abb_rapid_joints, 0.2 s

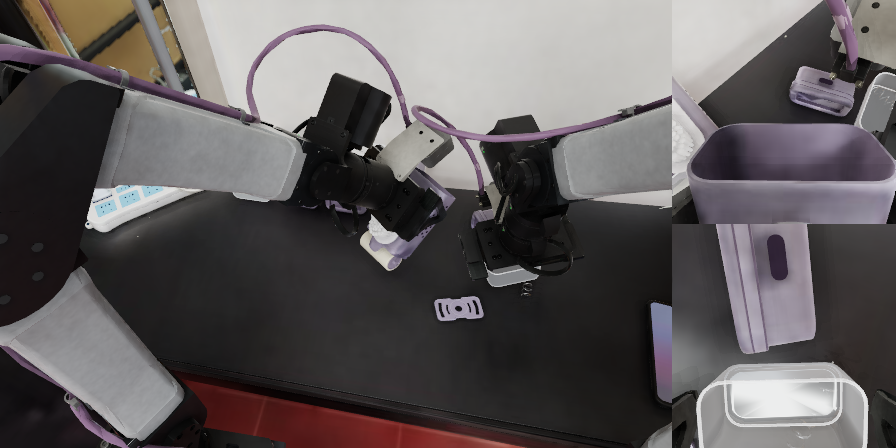R joints 19 98 50 -28 10 3, 317 -150 38, 29 -9 -95, 24 -96 16, 89. L joints -28 92 48 0 17 14, 343 -12 127, 47 -59 -66, -77 -64 2, 72. Camera -81 0 562, 64 17 -75, 16 -98 -8
T_ROB_R: MoveAbsJ [19.4,98.1,50.1,-27.6,10.4,2.8], vmax, fine, tool0;
T_ROB_R: g_MoveTo 88.5;
T_ROB_L: MoveAbsJ [-28.3,91.7,48.1,-0.2,17.1,13.7], vmax, fine, tool0;
T_ROB_L: g_MoveTo 71.6;

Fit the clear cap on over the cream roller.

T_ROB_R: MoveAbsJ [18.6,98.8,48.5,-25.9,9.3,1.3], vmax, fine, tool0;
T_ROB_R: g_MoveTo 89.5;
T_ROB_L: g_MoveTo 31.0;
